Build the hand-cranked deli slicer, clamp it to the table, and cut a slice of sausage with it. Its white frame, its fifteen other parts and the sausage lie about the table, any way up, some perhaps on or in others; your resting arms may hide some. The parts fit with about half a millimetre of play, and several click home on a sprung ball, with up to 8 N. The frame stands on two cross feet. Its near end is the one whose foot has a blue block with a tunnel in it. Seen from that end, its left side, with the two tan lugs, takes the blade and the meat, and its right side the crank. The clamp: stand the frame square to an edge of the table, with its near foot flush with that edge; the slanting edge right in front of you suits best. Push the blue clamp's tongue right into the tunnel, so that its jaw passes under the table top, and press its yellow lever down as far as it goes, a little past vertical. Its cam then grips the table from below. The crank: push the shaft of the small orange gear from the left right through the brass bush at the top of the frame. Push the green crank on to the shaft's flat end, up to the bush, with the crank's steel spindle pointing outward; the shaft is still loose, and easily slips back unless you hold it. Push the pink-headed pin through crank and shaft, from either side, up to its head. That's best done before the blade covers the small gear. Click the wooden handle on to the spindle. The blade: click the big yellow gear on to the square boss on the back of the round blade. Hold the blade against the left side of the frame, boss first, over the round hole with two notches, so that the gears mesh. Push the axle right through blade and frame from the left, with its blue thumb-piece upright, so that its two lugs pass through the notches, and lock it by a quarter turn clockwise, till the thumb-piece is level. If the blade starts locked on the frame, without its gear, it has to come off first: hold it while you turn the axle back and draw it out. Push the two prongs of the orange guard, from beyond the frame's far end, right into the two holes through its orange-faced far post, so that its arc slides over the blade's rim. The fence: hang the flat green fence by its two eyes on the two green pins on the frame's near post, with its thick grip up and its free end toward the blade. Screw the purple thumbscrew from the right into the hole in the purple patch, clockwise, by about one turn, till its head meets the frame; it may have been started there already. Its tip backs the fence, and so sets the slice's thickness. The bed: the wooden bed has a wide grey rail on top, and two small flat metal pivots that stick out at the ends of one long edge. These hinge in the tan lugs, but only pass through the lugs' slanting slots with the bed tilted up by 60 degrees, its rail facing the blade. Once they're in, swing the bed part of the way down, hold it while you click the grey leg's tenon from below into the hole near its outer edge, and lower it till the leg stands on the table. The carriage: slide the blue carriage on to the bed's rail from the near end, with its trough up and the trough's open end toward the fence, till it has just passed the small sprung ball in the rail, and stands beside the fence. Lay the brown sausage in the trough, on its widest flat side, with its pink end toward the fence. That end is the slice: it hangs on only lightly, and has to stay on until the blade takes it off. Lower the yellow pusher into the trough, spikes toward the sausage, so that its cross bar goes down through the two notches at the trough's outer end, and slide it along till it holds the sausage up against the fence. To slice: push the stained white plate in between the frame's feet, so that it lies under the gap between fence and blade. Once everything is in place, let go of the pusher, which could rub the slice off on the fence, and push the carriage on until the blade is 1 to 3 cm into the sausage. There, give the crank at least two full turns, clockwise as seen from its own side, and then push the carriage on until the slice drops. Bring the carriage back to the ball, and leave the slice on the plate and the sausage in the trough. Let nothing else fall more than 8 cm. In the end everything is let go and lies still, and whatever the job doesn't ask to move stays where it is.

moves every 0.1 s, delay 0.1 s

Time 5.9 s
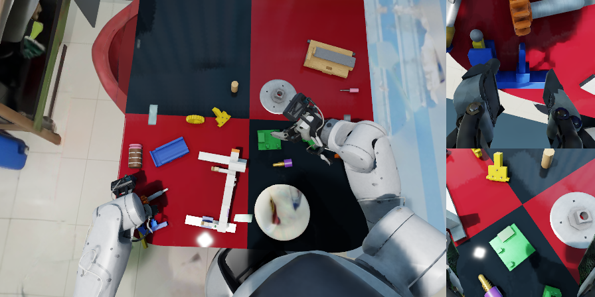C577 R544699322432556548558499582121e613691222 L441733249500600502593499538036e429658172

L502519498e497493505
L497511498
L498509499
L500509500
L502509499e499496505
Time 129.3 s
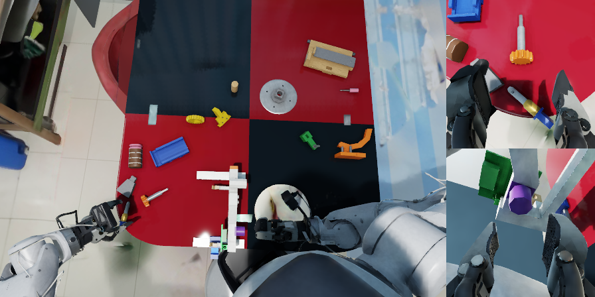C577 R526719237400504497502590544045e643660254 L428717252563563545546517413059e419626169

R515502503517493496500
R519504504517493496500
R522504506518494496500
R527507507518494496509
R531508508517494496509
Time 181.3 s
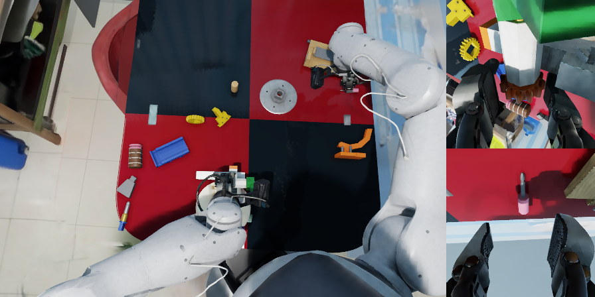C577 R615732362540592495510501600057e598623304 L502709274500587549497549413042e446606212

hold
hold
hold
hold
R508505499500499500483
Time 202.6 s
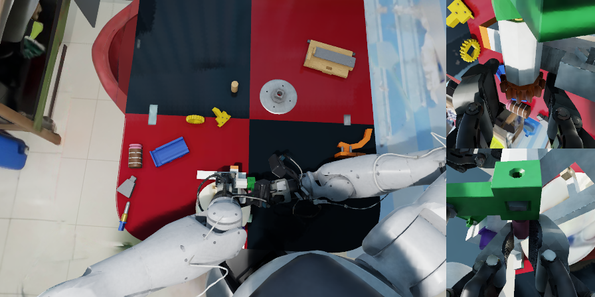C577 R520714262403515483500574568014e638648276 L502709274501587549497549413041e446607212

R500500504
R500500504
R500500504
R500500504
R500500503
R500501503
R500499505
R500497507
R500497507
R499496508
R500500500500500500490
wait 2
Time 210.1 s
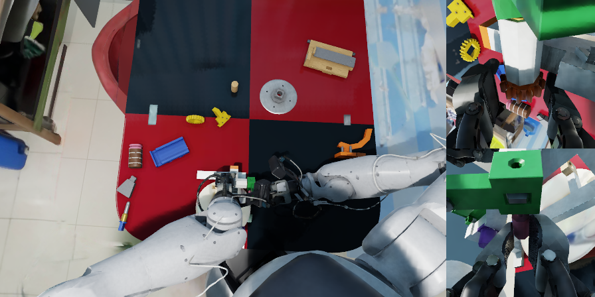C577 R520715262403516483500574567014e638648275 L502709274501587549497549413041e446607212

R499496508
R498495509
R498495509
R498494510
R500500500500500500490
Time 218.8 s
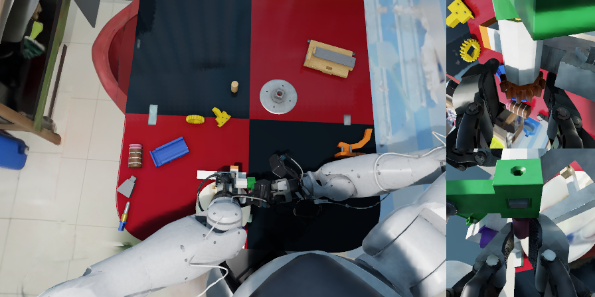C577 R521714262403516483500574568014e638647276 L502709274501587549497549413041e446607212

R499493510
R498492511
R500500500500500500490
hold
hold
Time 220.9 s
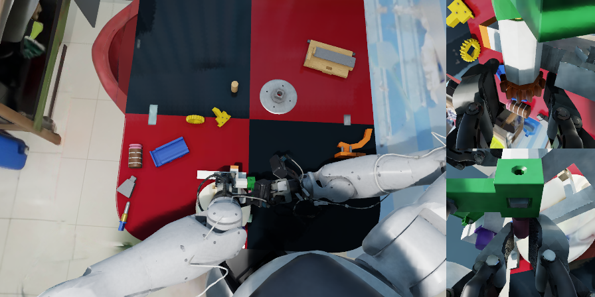C577 R520715263402516485501572570014e638647276 L502709274501587549497549413041e446607212

R499498502
R499498503
R499498503
R499499503
R499499503
R499498503
R499498503
R499499503
R499499502
R499499502
R499498504
R499496505
R499496506
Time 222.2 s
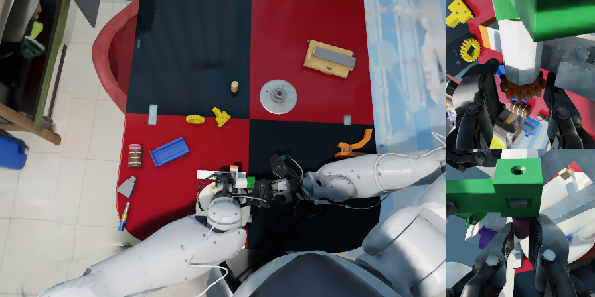C577 R521714262403516484501573568014e638647276 L502709274501587549497549413041e446607212

R499495507
R499494508
R500500500500500500490
hold
hold
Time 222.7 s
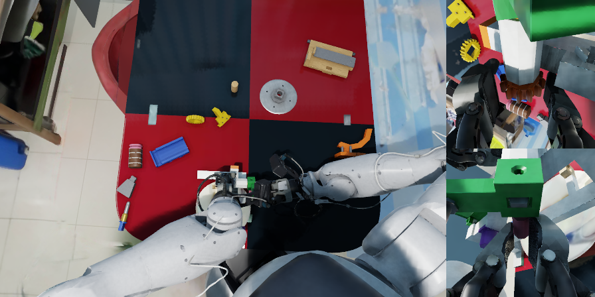C577 R521714262403516483501574568014e638647276 L502709274501587549497549413041e446607212

hold
R500503497
R500506493
R500509491
R501510489
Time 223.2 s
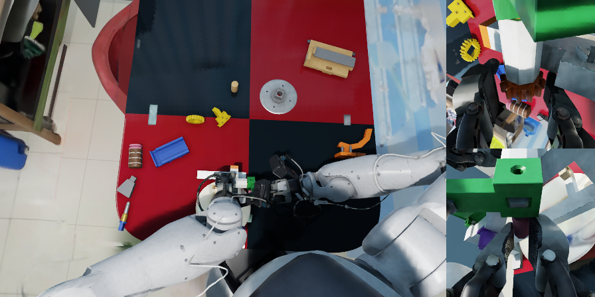C577 R520715262402515484500573568014e638648275 L502709274501587549497549413041e446607212

R501509490
R502507492
R502505493
R502506493
R501507492
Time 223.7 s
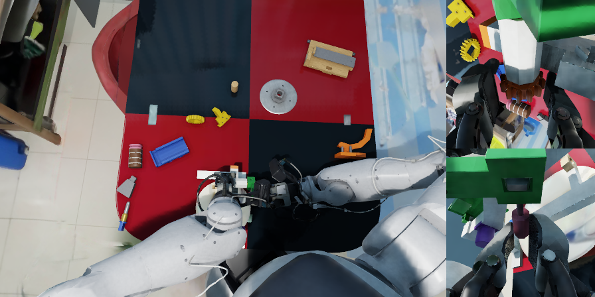C577 R520717259403516484500573568014e638651274 L502709274501587549497549413041e446607212

R501507492
R501505493
R502504495
R502503496
R502502497
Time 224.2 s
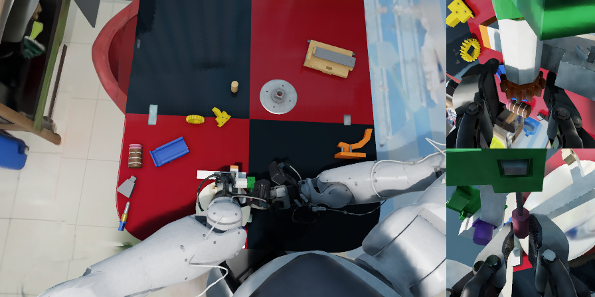C577 R520719258403516484501573568014e638652273 L502709274501587549497549413041e446607212

R501502497
R501502497
R501502497
R501502497
R501501497
R501501497
R501500498
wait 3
R499500500501500500490
R497499502502501500490
R498497503
R498495503
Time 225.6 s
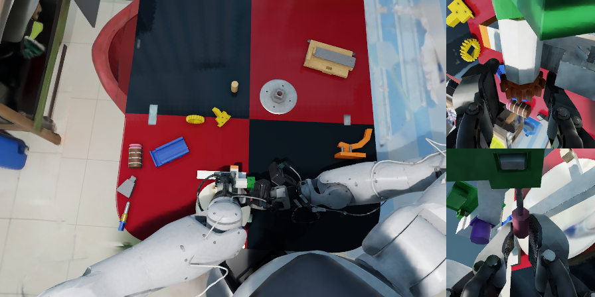C577 R520719258403517485501572569014e638652273 L502709274501587549497549413041e446607212

R499496505
R499495506
R499495505
R499494506
R499494506
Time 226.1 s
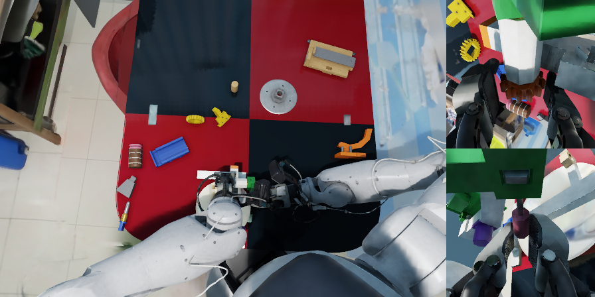C577 R520718259403517485502573569014e638650274 L502709274501587549497549413041e446607212

R499494507
R499495505
R499495505
R499495506
R499494506
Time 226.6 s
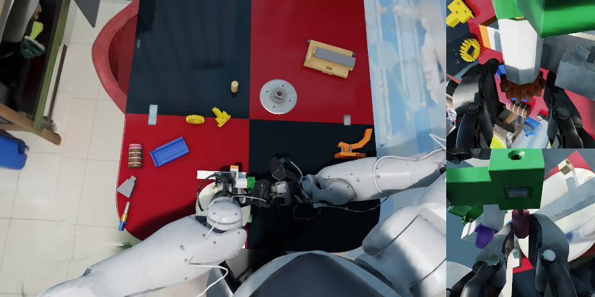C577 R520716261403517485502573569014e638649275 L502709274501587549497549413041e446607212

R498495506
R499495505
R499494506
R498494507
R498494507
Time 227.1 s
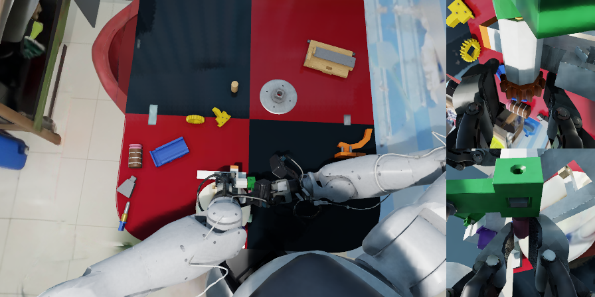C577 R521715263403517484502573569014e638647276 L502709274501587549497549413041e446607212

R498493508
R498492509
R500500500500500500490
R500500500
hold
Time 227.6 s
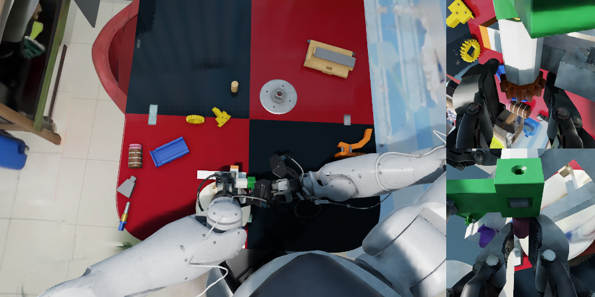C577 R521715262403518484502573568014e638646276 L502709274501587549497549413041e446607212

hold
R499500501
R498500501
R498500502
R498500502501500501490
R497500502
R497500502501501501490
R497499503
R497498504
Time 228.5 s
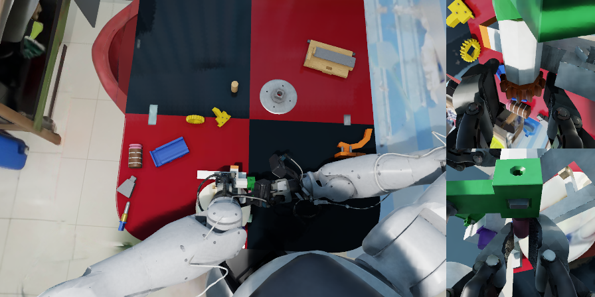C577 R520715263403517484501573569014e638647276 L502709274501587549497549413041e446607212

R498496506
R498494507
R498495507
R497494509
R497492510
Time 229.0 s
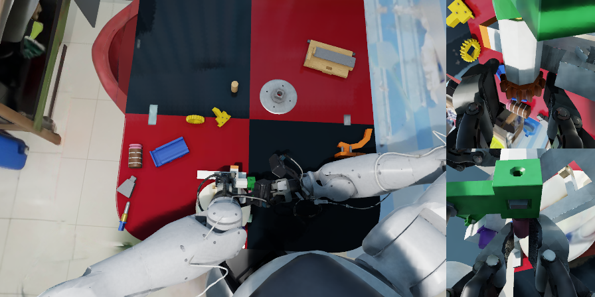C577 R521715262403518483502573568014e638646276 L502709274501587549497549413041e446607212

R497491511502501502490
R497490512502502503490
R500500500500500500490
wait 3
R498500502502501501490
R495500503504501502490
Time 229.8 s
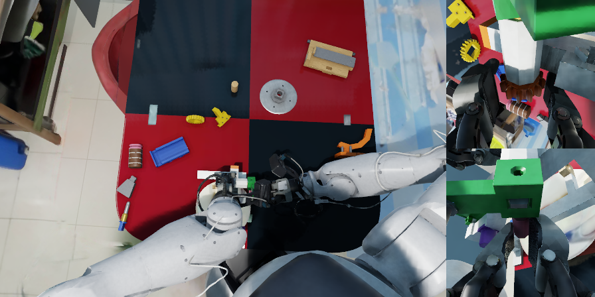C577 R521715263403518483502573569014e638646276 L502709274501587549497549413041e446607212

R495500503503501502490
R496499503502501502490
R497498503501502502490
R497498503500502502490
R497497503498502502490
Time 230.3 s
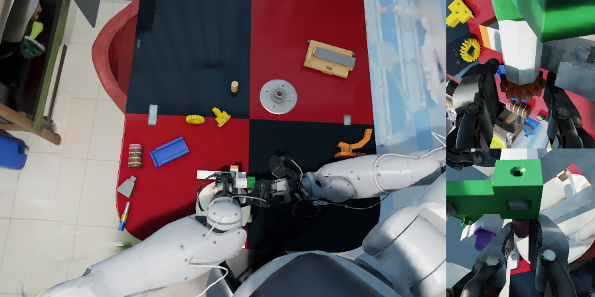C577 R520715263402516485501571570014e638648276 L502709274501587549497549413041e446607212

R498497503497501502490
R499498503497501501490
R499498503499500499490
R500499503500499498490
R500499503502498498490
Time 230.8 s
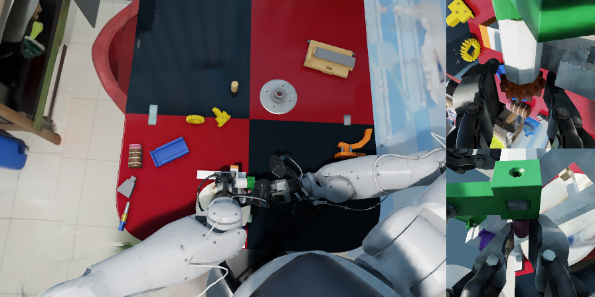C577 R520715263403516484501574567014e638648275 L502709274501587549497549413041e446607212

R499499504503498499490
R498499504503500501490
R498498504502502502490
R498498504500503502490
R498498503
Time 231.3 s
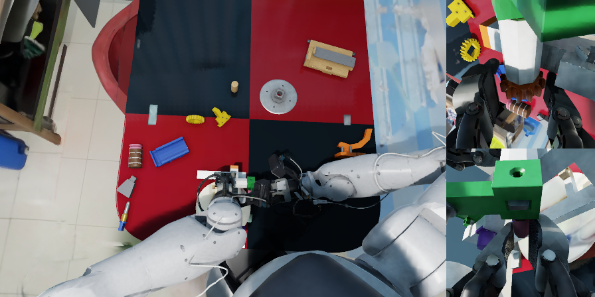C577 R520715263403517484501572569014e638647276 L502709274501587549497549413041e446607212

R498498503
R498498503
R498498503
R499498503
R499498503
R499498503
R499498503
R499498503
R499496505
R499495507
R498495507
R498493509
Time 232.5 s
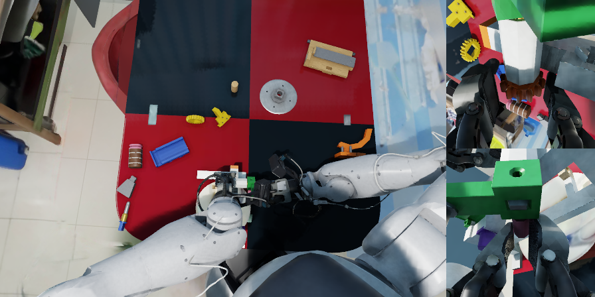C577 R520715263403517484502573568014e638647276 L502709274501587549497549413041e446607212

R498492510
R498491511
R500500500500500500490
R500500500
hold
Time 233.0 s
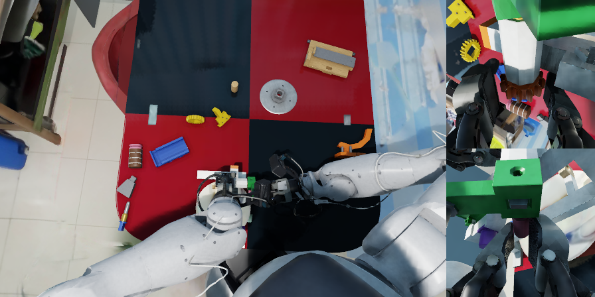C577 R521714263403518484502573568014e638646276 L502709274501587549497549413041e446607212

hold
R498500502502501501490
R495500503504502502490
R495500503504502502490
R496498503500502503490
R498497502497502503490
R498498502497501501490
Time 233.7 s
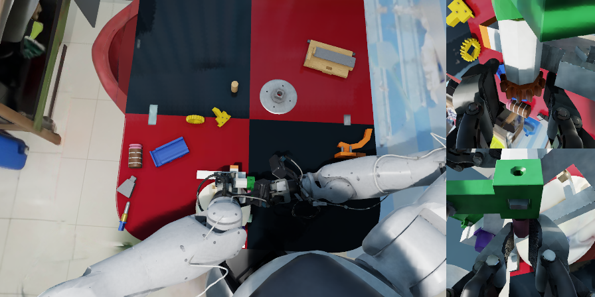C577 R520715263402515486501572570014e638648275 L502709274501587549497549413041e446607212

R499498503497500500490
R499499503498498499490
R499499503500497498490
R499500504502498498490
R499499504503499498490
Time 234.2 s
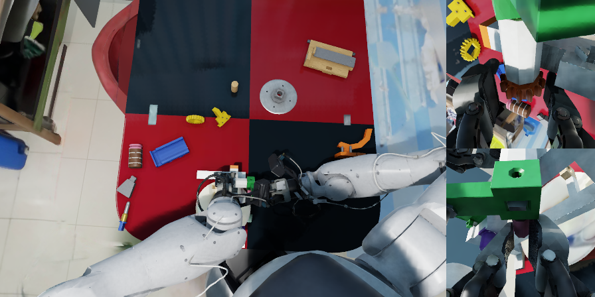C577 R520715263403516483501574567014e638648276 L502709274500587549497549413041e446607212

R498499504504500499490
R498499504505501501490
R498498504502502502490
R498497503498502502490
R498497503498502502490
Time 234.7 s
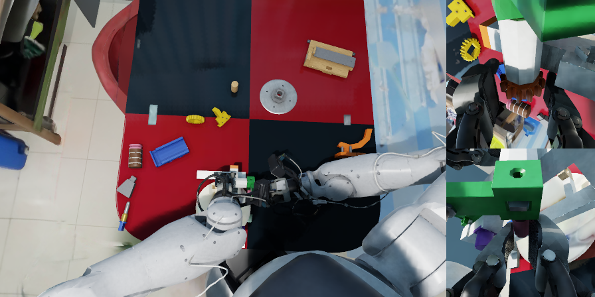C577 R520715263403517484501572569014e638647276 L502709274500587549497549413041e446607212

R498498503
R499498503
R499498503
R499498503
R499498503
R499498503
R499498503
R499498503
R499498503
R499496505
R499494507
R499494507
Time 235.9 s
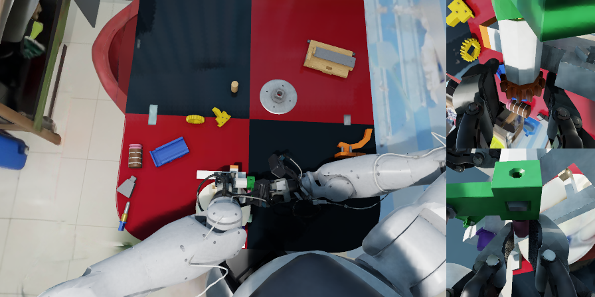C577 R520715263403517484501573569014e638648276 L502709274501587549497549413041e446607212

R498493509
R498492510
R500500500500500500490
R500500500
hold
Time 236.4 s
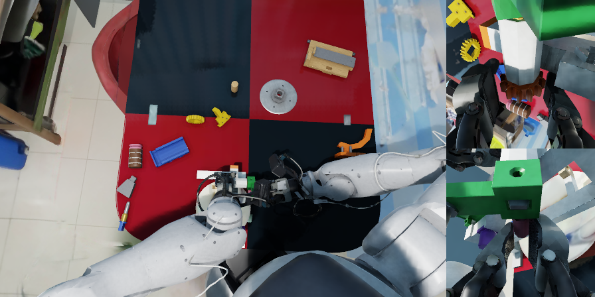C577 R520715263403517484501573568014e638647276 L502709274501587549497549413041e446607212

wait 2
R497499502501502502490
R495499503502504504490
R495499502501504504490
R496498502498501501490
R497498502496499500490
R498498502498498498490
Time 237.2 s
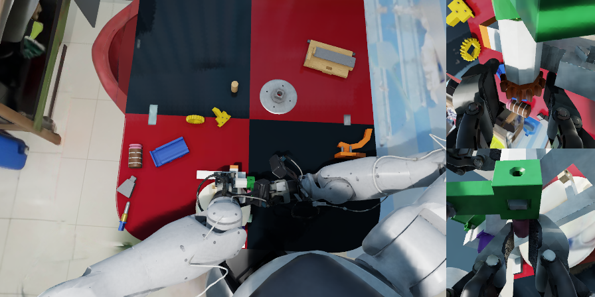C577 R519715263402514486501574567014e638649275 L502709274500587550497549413041e446607212

R499499503500497497490
R500499504502497497490
R500499504504498498490
R500499504505500500490
R499499504506501501490
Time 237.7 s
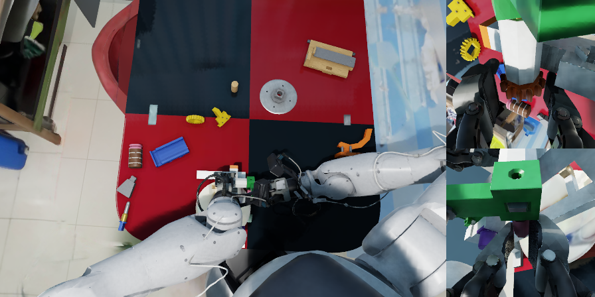C577 R520715263403519482501572569014e638647276 L502709274500587550497549413041e446607212

R499498504503503502490
R498497503501504504490
R498497503499502503490
R498497502496500501490
R498497502
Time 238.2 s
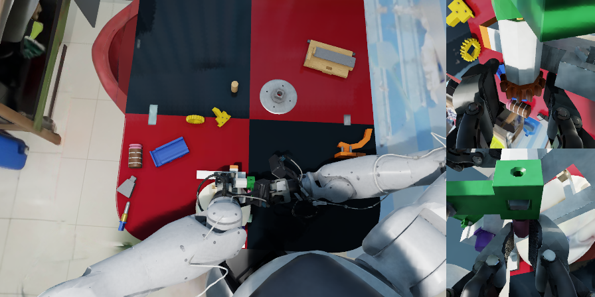C577 R520715263402516485501572569014e638648275 L502709274501587550497549413041e446607212

R498498503
R498498503
R498498503
R498498503
R498498503
R498498503
R498498503
R498498503
R498498503
R498496505
R499495507
R498494507
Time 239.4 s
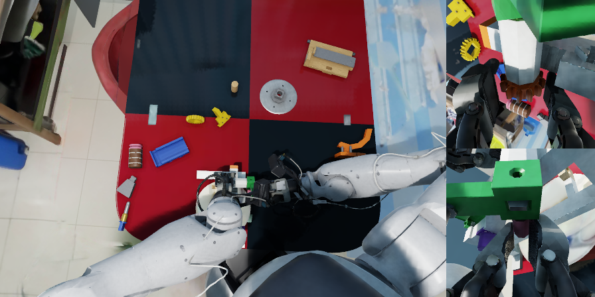C577 R520715263403517484501573568014e638648276 L502709274500587550497549413041e446607212

R498493508
R500500500500500500490
hold
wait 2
R500503497
R500506493
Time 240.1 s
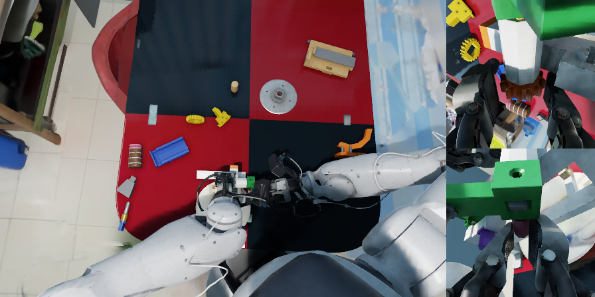C577 R520715263403516484501573569014e638648276 L502709274501587549497549413041e446607212

R500509491
R501510490
R501508491
R501506493
R501506493
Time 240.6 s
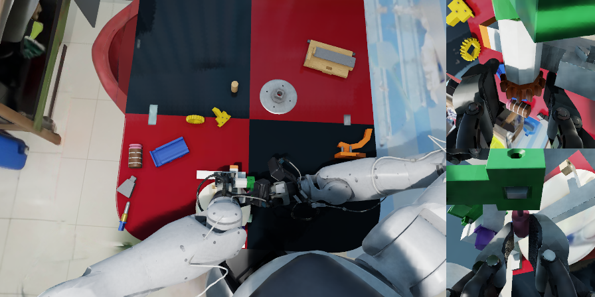C577 R519717261402515485501573569014e638651274 L502709274500587549497549413041e446607212

R502508491
R502508491
R502508491
R502506493
R502504495
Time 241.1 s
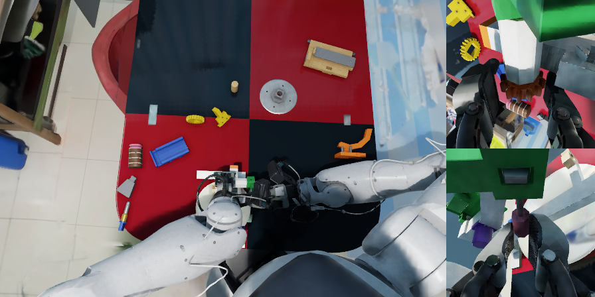C577 R519719258403516484501573569014e638652273 L502709274500587549497549413041e446607212

R502503497
R502503497
R502503497
R501503497
R501502497
R501502498
R501502498
R501502498
R501501498
R501501498
R501501499
R501501499
R501501499
R501501499
R501501499
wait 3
R500500499500494504490
R500501499501488509490
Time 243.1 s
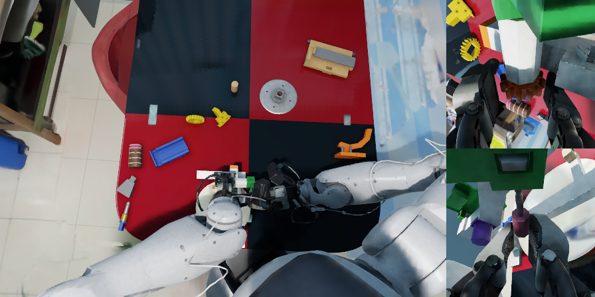C577 R520719256403514479496574567014e637654273 L502709274500587549497549413041e446607212

R498502504502493507490
R496501506
R497498502
R498498502
R498498501
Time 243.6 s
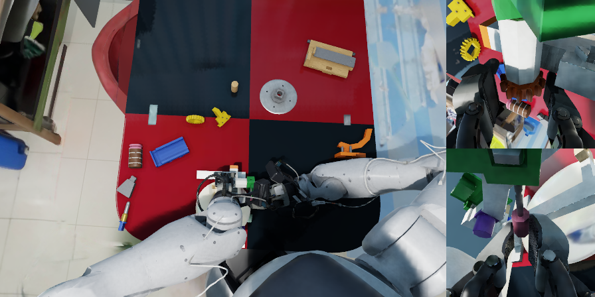C577 R520720257404509474488572568014e636657272 L502709274500587549497549413041e446607212

R498498501
R498498502
R498498502
R498498501
R498498501
R498498501
R498498501
R498498501
R499499501
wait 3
R499498503
R499497504
R500497504
R500497503
R500496503
R500495505
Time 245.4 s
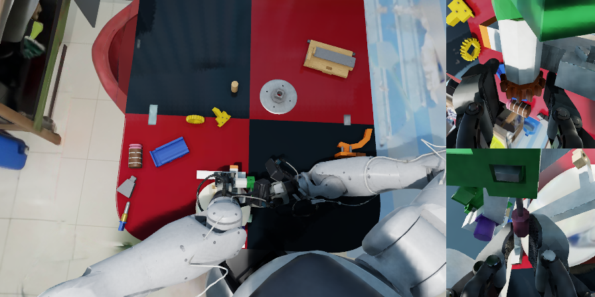C577 R519719259404509473488572568014e636656273 L502709274500587549497549413041e446607212

R500495506
R500495506
R499494507
R499494507
R499495507
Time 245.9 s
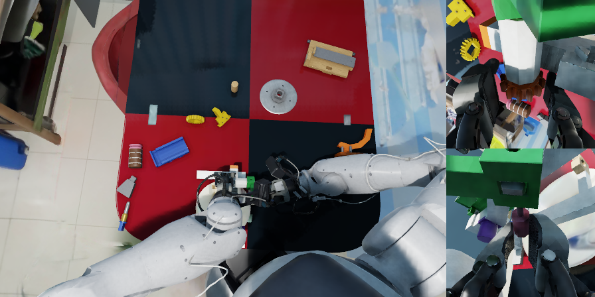C577 R520717260404509473488572568014e636654274 L502709274500587549497549413041e446607212

R499496506
R499495506
R499494507
R499494508
R499495506
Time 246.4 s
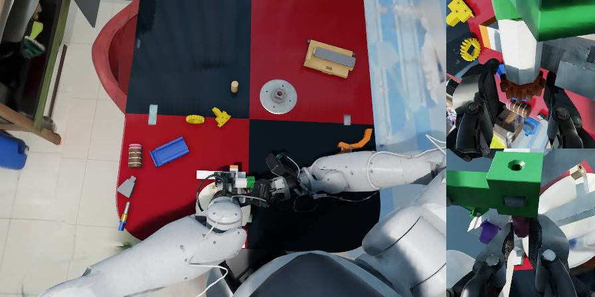C577 R520715262404509473488572568014e636653275 L502709274500587549497549413041e446607212

R499495506
R499495506
R499494507
R499493508
R498492509
